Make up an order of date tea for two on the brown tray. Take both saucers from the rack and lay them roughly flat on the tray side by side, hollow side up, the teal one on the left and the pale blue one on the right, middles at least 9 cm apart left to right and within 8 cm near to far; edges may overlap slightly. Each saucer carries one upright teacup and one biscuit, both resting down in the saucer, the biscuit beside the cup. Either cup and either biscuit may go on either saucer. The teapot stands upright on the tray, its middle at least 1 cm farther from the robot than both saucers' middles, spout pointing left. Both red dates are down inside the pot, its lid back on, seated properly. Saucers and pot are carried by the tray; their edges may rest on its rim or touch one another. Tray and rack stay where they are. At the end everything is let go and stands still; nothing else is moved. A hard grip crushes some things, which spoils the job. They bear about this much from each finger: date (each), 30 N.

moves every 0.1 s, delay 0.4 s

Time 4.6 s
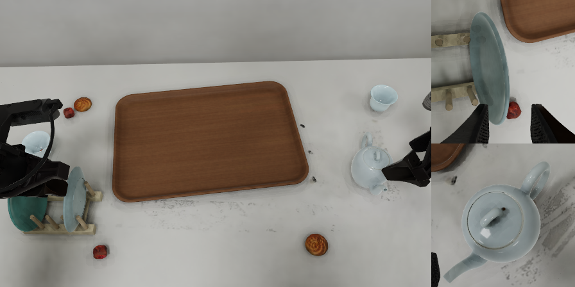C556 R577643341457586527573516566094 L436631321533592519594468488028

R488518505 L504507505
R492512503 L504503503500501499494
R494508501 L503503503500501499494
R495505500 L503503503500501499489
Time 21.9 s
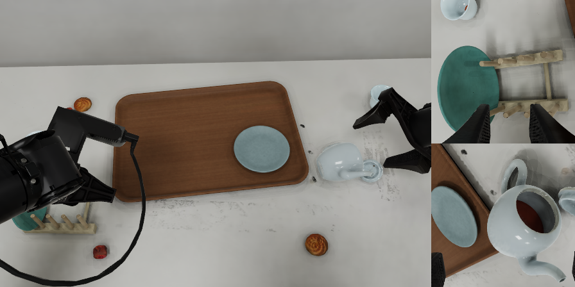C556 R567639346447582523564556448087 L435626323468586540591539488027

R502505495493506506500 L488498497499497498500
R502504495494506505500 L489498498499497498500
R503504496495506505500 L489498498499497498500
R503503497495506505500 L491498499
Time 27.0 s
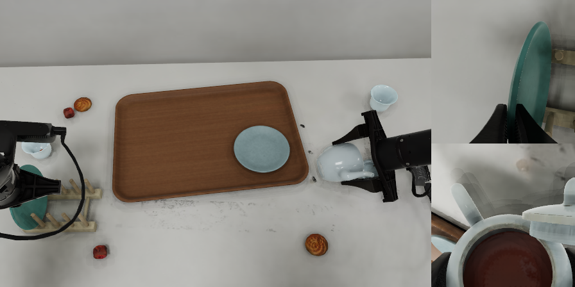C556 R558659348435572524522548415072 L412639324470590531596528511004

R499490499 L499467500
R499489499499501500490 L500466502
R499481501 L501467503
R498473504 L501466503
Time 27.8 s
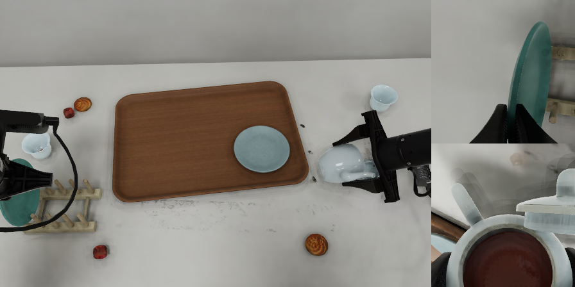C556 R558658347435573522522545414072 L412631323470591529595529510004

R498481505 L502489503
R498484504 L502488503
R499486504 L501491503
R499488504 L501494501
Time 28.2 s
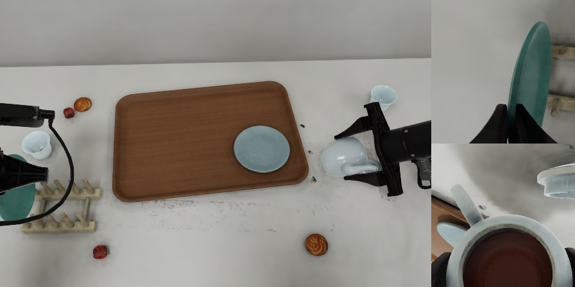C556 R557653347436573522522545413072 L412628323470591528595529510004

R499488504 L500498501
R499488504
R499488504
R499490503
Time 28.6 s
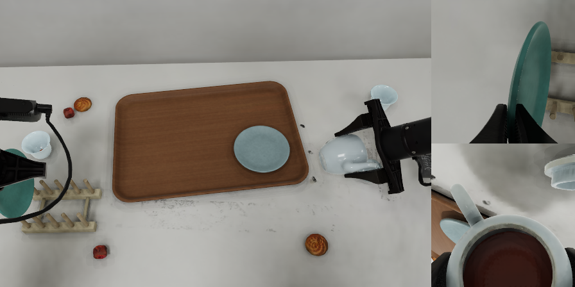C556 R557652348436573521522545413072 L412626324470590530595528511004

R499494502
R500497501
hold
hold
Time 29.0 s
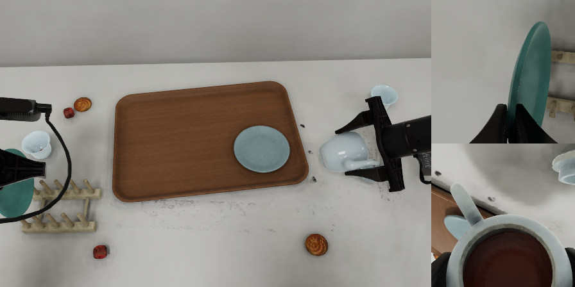C556 R557650348435573523522546414072 L412625324470591530595528510004

hold
R500500507501500493490
R500500514503501486490
R502501519504502479490
R505503520504502476490
R507503521504503475490 L510496506499501494496
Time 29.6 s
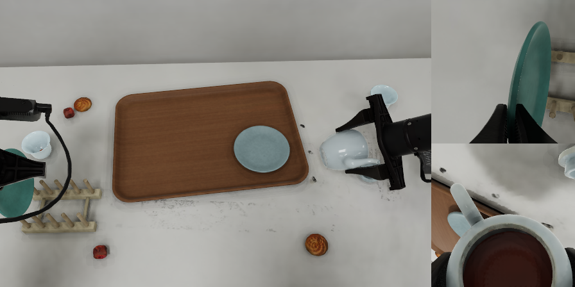C556 R557649348436573523522546414072 L412625324470591530595528510004

R508503522505503475490 L519492511498502487514
R508502523506503475490 L527493516497502481496
R508501524507503475490 L531499516495502477494
R508500525507503474490 L533509516495502476500
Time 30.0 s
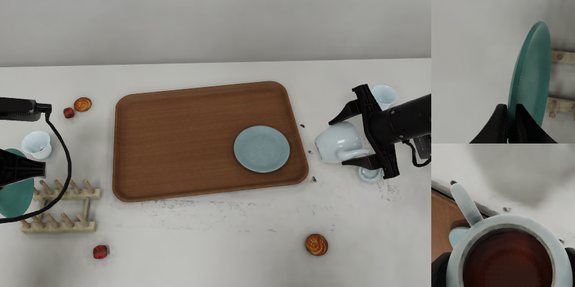C556 R556648353451584524531543415072 L412625324471591531596527510004

R508501525507503475490 L535515516495503476500
R500500500500500500490 L500500500500500500500
R500500500500500500490 L500500500500500500500
L497500499
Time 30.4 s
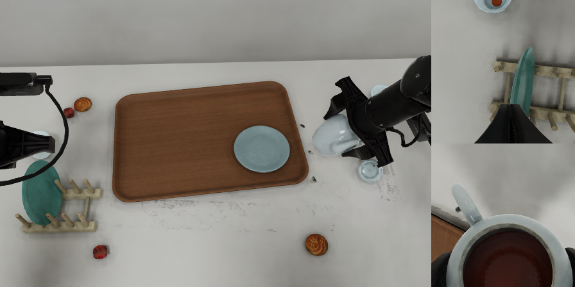C556 R556649358475593526541535416072 L420622330491595530599507509000

R504500504502500497490 L502503499
R504499505503499497490 L502503499
R503499506503499498490 L501503499
R503499506503499498490 L501503499
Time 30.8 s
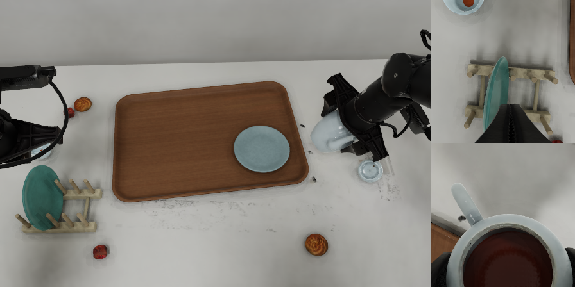C556 R556649359483595526543531415072 L424623332500596529600498508000

R508500515507499492490 L501503499
R512500525510500486490 L501503499
R510500528510501481490 L500503499
R506501527508501479490 L500502499
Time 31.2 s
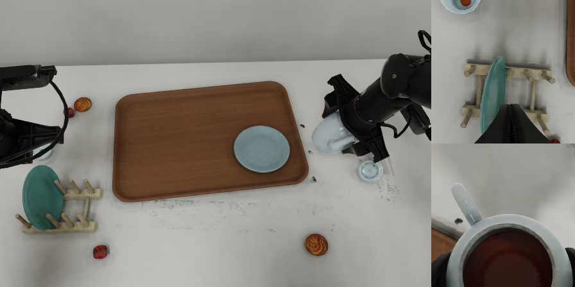C556 R556649359484595526543530415072 L424623332501596529600497508000

R503502524507501478490
R503502521505502477490
R504503519504502476490
R505502518504502476490
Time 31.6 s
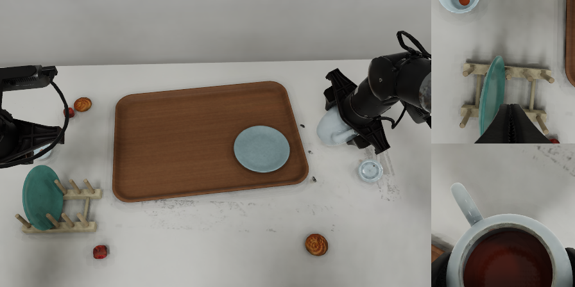C556 R559648364499595533548529417072 L425623332501596529600497508000

R505502518504502476490
R506502519503502476490
R506503519503502475490
R507505518503502475490
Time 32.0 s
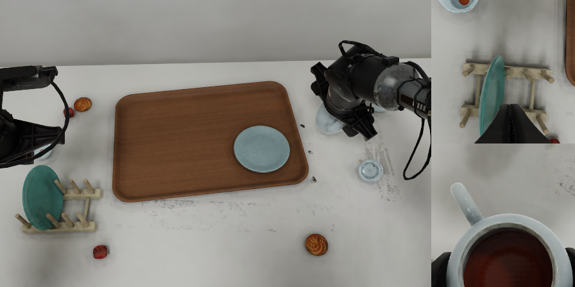C556 R559648372522590538553522418072 L425623332501596528600497508000

R506509514502502479490 L498506497498500505528
R506511510502502484490 L496510495496500510528
R506511507501501489490 L494512494495499512517
R506506504501501492490 L494508496497499509500
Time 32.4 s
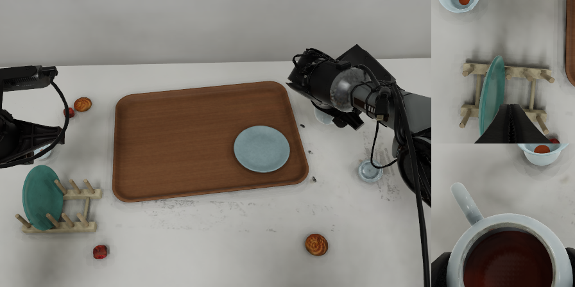C556 R559649378544580542557511418072 L425623332501596528600497508000

R506505502500500495490 L495507496497499508500
R505505501500500496490 L495507496497499509500
R505507501500500496490 L495508495497499510500
R505509501500500497490 L494508495497500510500
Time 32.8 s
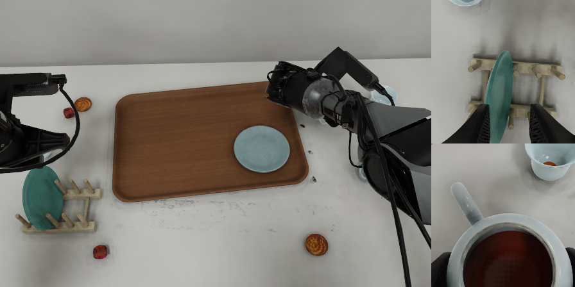C556 R560652382555572542557505418072 L424626331494597525600505508027

R504509501500500497490 L494507496497500510500
R503507501500499497490 L496505497498500507500
R503505501500499497490 L497502498499499504500
R503503501500499497490 L497501499
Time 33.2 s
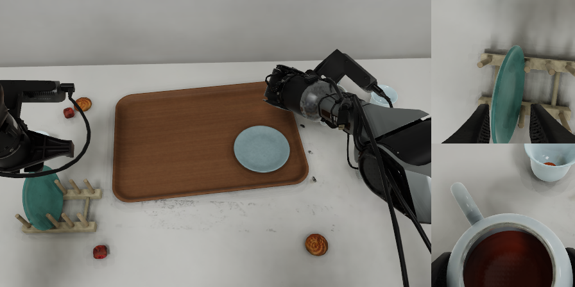C556 R560653382557571542556504418072 L423628330485596522599513508027

R503503501499499497490 L498500499
R503503501499499497490
R502503501499499497490 L498500499
R502503500
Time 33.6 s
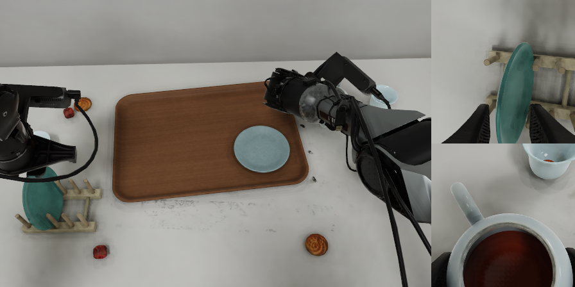C556 R560655382557570542556504417072 L422630329480596520598519508027

R502502500
R502502499
R502502499
R501502499
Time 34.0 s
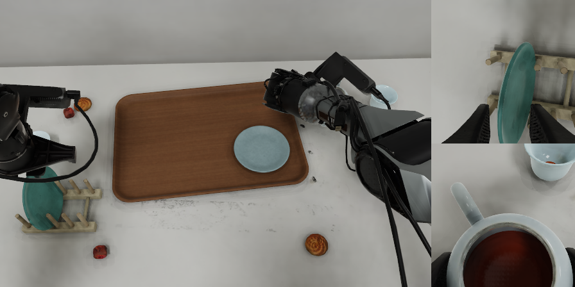C556 R561655382558569543556504417072 L422630329479596520598520508027

R501502499
R501502499
R501502499
R500502499
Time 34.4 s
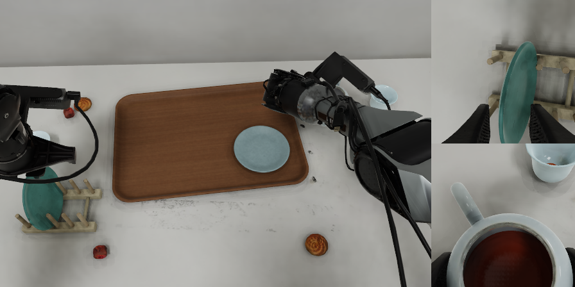C556 R561655383558569543557503418072 L422630329479596520598520508027

R500502499
R500502499
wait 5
R500503499499500502504 L496508497501500502500
R500505499497500504500 L493516493501500503500
R500505499497500503500 L492521493
R500505499498500503500 L493520496
R499505499499500503500 L495516499503501499500
R499505499499500503500 L496514500503500499500
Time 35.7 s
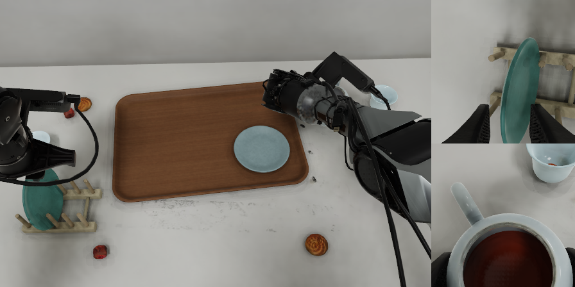C556 R560655383559569543557502418072 L421631328477596519597522508027

R499505499499500503522 L498508502
R499505499499500503522 L499503503
R500503499500500502512 L499501503
L499500503
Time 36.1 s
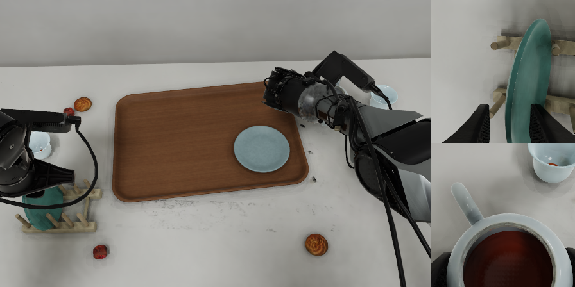C556 R561655383558570542558502418072 L419638324476595519597524507027

R500498502 L499500503
R500498502 L499500503
R497487499 L500500503501500500494
R494477496 L500500502501500500494
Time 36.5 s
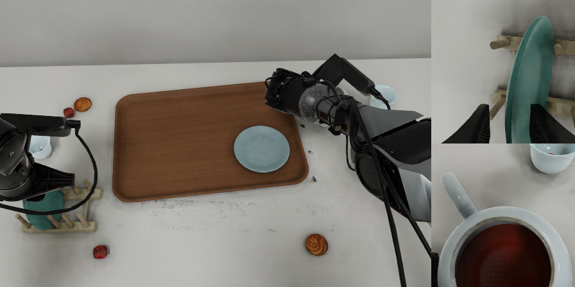C556 R560657382557572540557502418092 L419639324476595519597523508027

R490465493 L500500501500500500489
R487456489 L500500501500500500489
R486455487498498500500 L500500500500500500490
R485456487497497501500 L500501500500500500493
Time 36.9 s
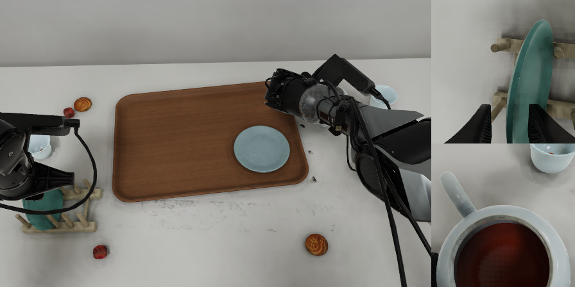C556 R560656382556572541557502418092 L418639325476595520597523508024

R489467492493491503500 L500501500500500500495
R492478496490486506500 L500500500500500500495
R495487499489482507500 L500493500500500500495
R499494501489480508500 L500485500
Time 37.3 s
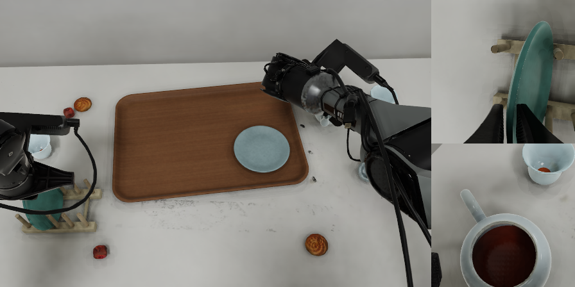C556 R557645379555572541558502419092 L418639325476595521597523508007

R501498500489479508500 L500473499500501500504
R501498499489479508500 L500463499
R500497498491478508500 L501463498
R500496498492477508500 L501466498
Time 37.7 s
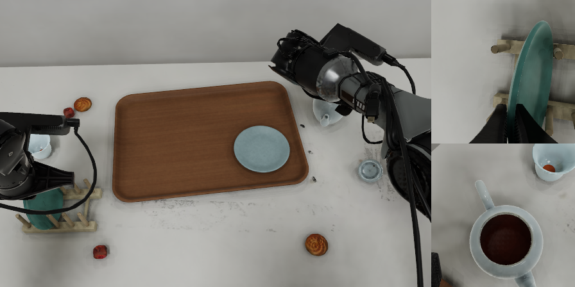C556 R555639378544580540569497428092 L418639325476595521597523508004

R501494498494476508500 L502477497
R501493499495476508500 L502486497
R502492499498476508500 L502493497
R502491499499475508500 L502494499
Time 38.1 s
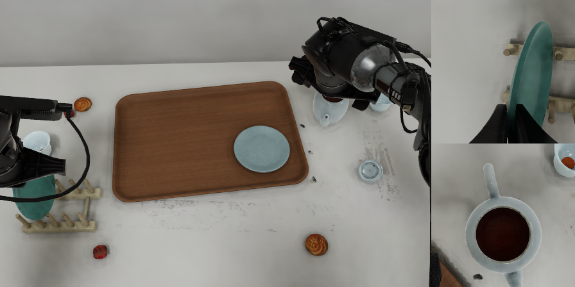C556 R557640377527589537584496446092 L418630326475594522597524507004

R503490500502475507500 L502494499
R504488501503475507500 L503494499
R506488501506475507500 L502496499
R507487501507475507500 L501498499
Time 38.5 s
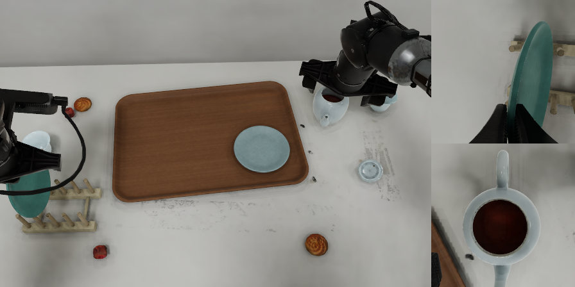C556 R558641376509593534595502470092 L418626325475594521597524507004

R508488501509477506500
R507488501509479505500
R505489502508483504500
R503491501507486504500
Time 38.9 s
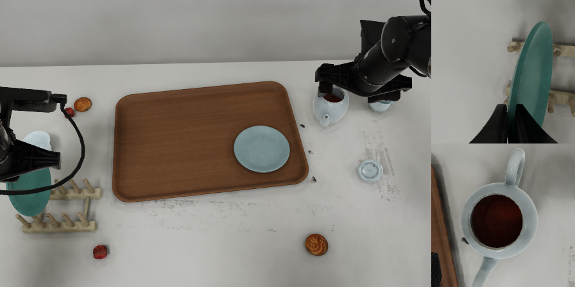C556 R561640375492593535599510496092 L418625325476595521597523508004

R502493499506488504500
R502495498505489503500
R502495497505489503500
R502495497504490503500
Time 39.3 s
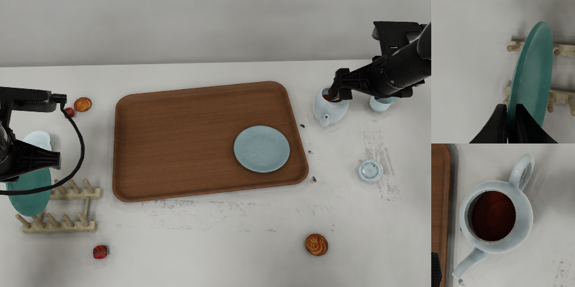C556 R565639375478590538597516519092 L418625325476595521597523507004

R499495497503493503500
R497494498501496502500
R495495499
R495494499
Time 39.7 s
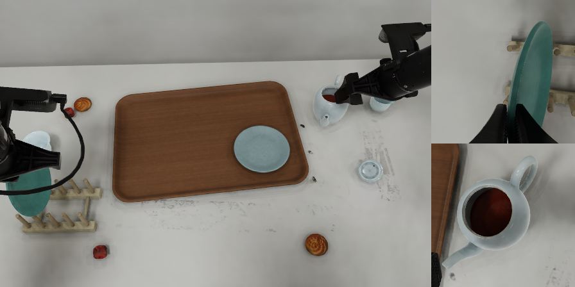C556 R567639375471587540594518530092 L418625325476595521597523507004

R495494500
R495494500
R496494501
R497494501
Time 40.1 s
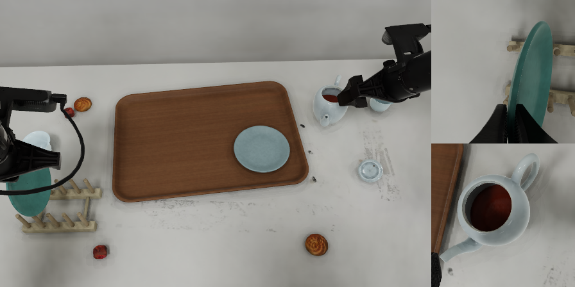C556 R567639374468586539592518534092 L418625325476595521597523507004

R497494502
R498496502
R499498502
hold
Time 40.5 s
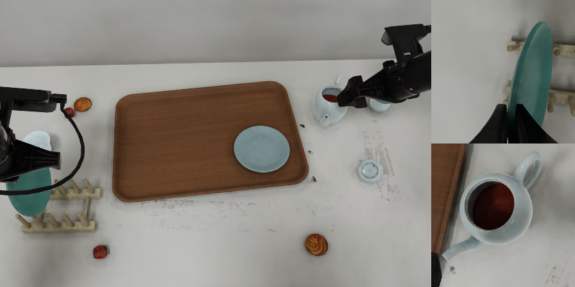C556 R567639374468586539592519534092 L418625325476595521597523507004

hold
hold
hold
R495507503
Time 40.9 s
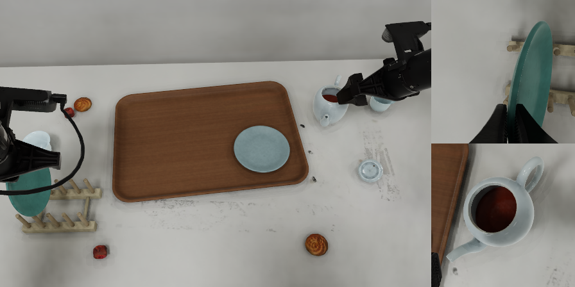C556 R567638374467586539592519535092 L418625325476595521597523507004

R490514507
R486523512501500500500
R485531516
R487535517 L508496506499500494500
R489536517 L516492511499500487500
R491532516 L524493516499500481500
R493529515 L529498518498501479500
R495523512 L531508519497501477500
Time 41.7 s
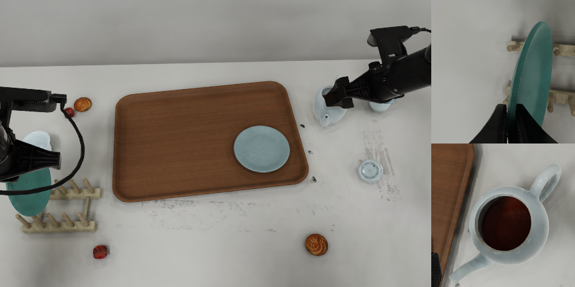C556 R562644377466586539591520536092 L418625325476595522597522508005

R497519509 L531515519497501477500
R499513506 L530521520497501477500
R501509504 L530524522499501477500
R502506503500501499494 L530526524500501477500
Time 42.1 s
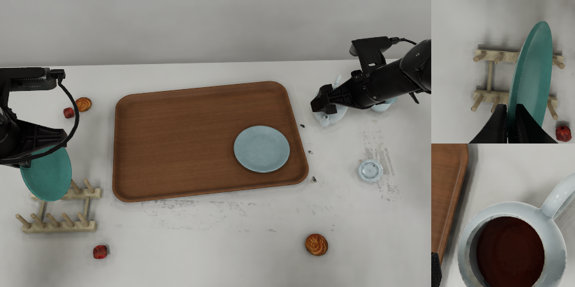C556 R558653381466586539591520536092 L425622330496598521600503508005

R502506502500501499494 L529527524500501478500
R502507502500501499489 L528528523500501478500
R502506501500501499489 L527528522500500478500
R501504500500500499489 L527528522501500479500
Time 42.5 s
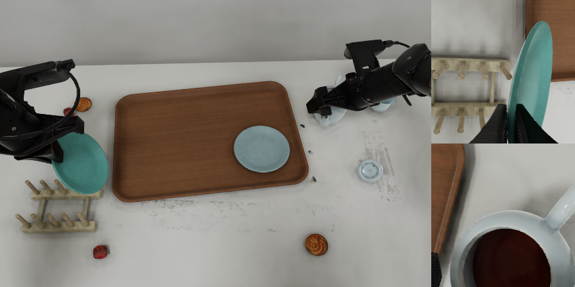C556 R557655383466585540591519536091 L435628335521596517597477508005

R501502500500500500489 L526528522500500479500
R500501499500500500489 L526528521500500479500
R500501499500500500489 L524527520500499480500
R500501499500500500494 L517519515501499486500
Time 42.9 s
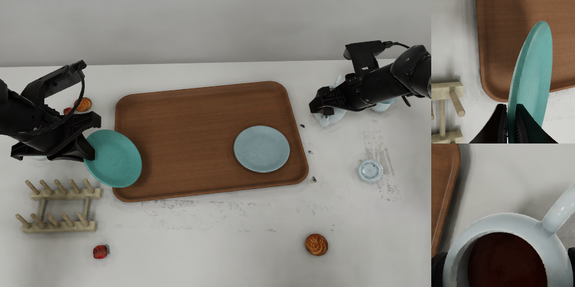C556 R557656383467585540592519535076 L445637341545588515588454507005

R501495499500500500494 L514517512500499489500
R500489499500500500494 L512517511500500490500
R500486499499500500504 L512518510499500490500
R500484499 L511516506499500491500
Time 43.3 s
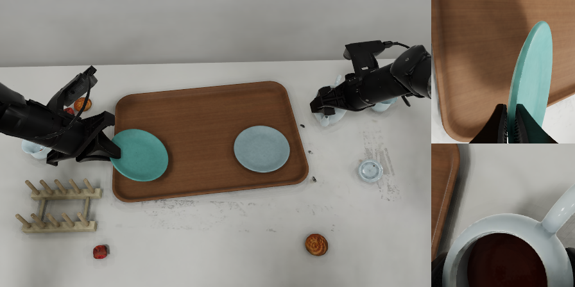C556 R557656384467585540592519535073 L453646347563576514576435508005

R499480499 L508513503499500494500
R498477501 L505512501500501496500
R498475502 L503511501
R499473504503500501500 L503511500
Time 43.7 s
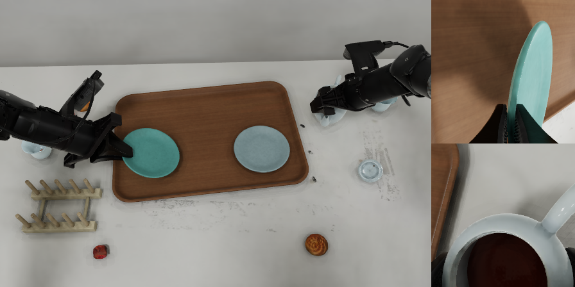C556 R557656383468586540592518535073 L456652351571569515569428508005

R499473504503501501500 L502511500
R499473504503500501500 L502511501499500498500
R499475504503500501500 L502510501
R498477504503500501500 L501507500
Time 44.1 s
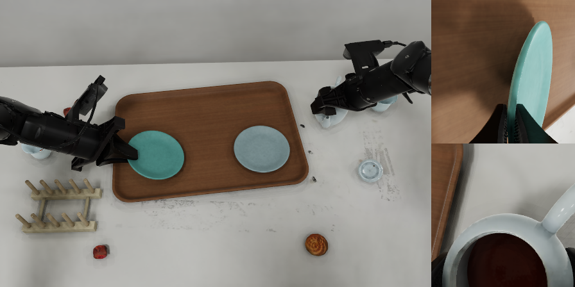C556 R557655382468587537592519535073 L458655352573567515566426508005

R499479504503501501500 L501505500
R499481504503501501500 L501504500
R499481504503500501500 L500504500
R499482504503500501500 L500504500
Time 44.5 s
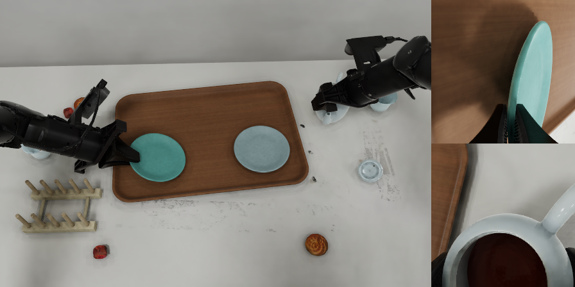C556 R557653382468587537592519535073 L458657352574566514566425508005

R499482504503500501500 L500503500
R499484504
R500490503
R500496501
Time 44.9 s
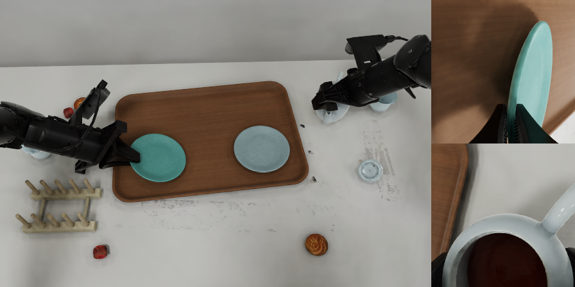C556 R557652382468587537592519535073 L458658352574566514565425508005

hold
hold
hold
R501500500500500500490 L500501499499500500490
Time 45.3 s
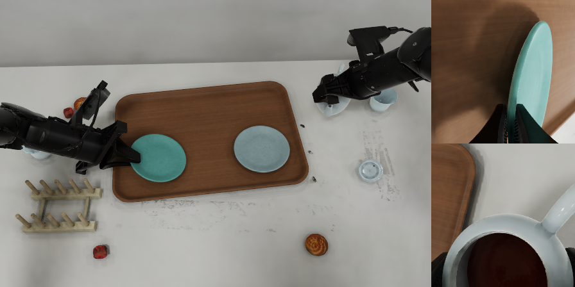C556 R557648383467586540591519536073 L458658352574565514565424508005

hold
R490500499500505500490 L500501499500500500518
R480500499500510500490 L500501500500500500518
R471501498500515500490 L491501498500500500512
R464502497500515500490 L482500496
R464503498500516500490 L477492495
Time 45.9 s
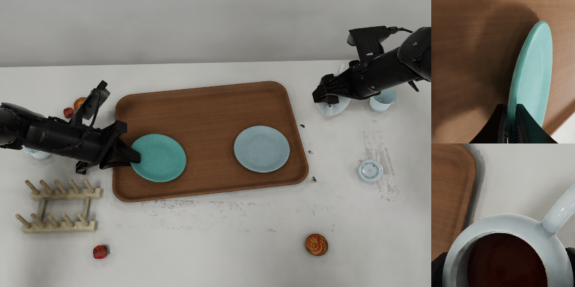C556 R557648383467586540592519535073 L458658352574565514565424508007

R465502499501517500490 L478486492
R466501499502518500490 L483477491
R466501499502518500490 L487470491
R466500498502517500490 L485470497500502504518
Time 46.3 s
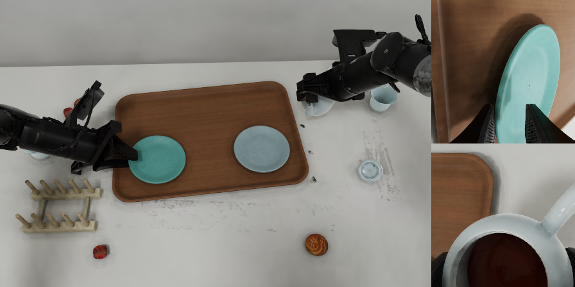C556 R547647382473586543596520521073 L455659353574565516565424510021

R466500498502517500490 L482473503501502508518
R465500499502516500490 L477482513504503514509
R465503497501516500490 L473489520506504519500
R465505495500516500490 L471495524507505522500
